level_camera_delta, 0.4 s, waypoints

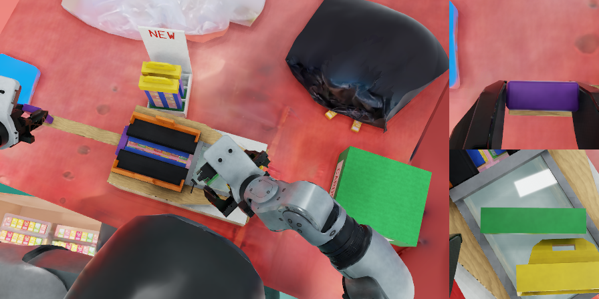R 4 639 120, -39 82 42, 74 1 67, 80. L -357 658 241, 15 77 62, 96 3 -27, 34. Camera 788, 0 97 25, 100 0 0

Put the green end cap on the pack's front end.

R504499502500501500501 L508502497499502499490
